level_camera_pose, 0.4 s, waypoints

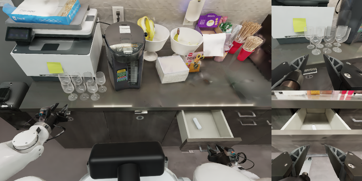R 459 837 275, -2 59 81, 100 -1 2, 44. L -359 685 419, 10 35 93, 99 0 -10, 44. Camera 756, 3 79 62, 100 -4 0
R615709319498559581600499502044 L410671355510535593599500490044

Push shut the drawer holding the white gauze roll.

R615709320498558581600500503044
